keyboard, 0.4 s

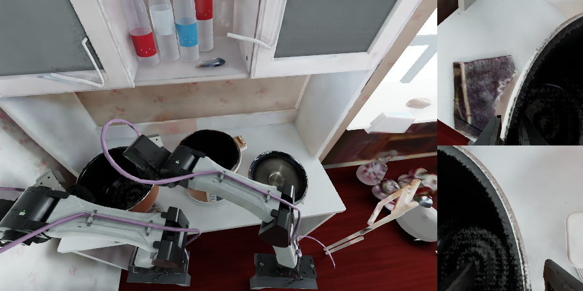R -214 515 329, -50 70 51, 84 25 48, 47. L -381 507 227, -25 71 65, 73 -30 61, 12. Camera 823, 0 78 63, 100 0 0

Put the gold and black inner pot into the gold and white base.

R> a1 f4 w1 x1 L> f1 x12
